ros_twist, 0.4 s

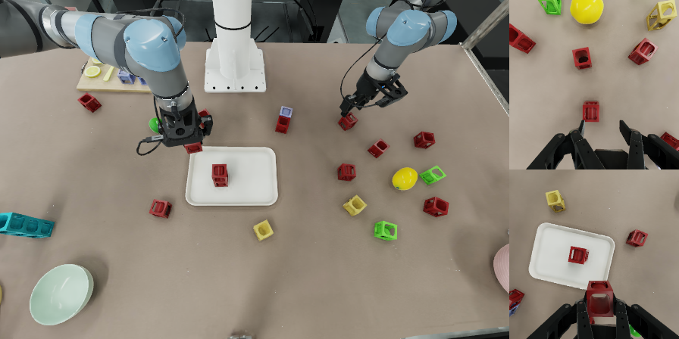R 463 -129 154, 0 -1 -100, 18 -98 1, 45. L 311 420 95, 0 0 -100, 43 -90 0, 72. Camera 804 10 700, -41 7 -91, 5 100 5

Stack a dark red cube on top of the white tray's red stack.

right_twist: {linear: {x: 0.026, y: 0.037, z: 0.032}, angular: {x: 0.00, y: 0.00, z: -0.13}}
right_gripper: {position: 0.005}
left_twist: {linear: {x: 0.000, y: 0.001, z: 0.000}, angular: {x: 0.00, y: 0.00, z: 0.00}}
left_gripper: {position: 0.072}
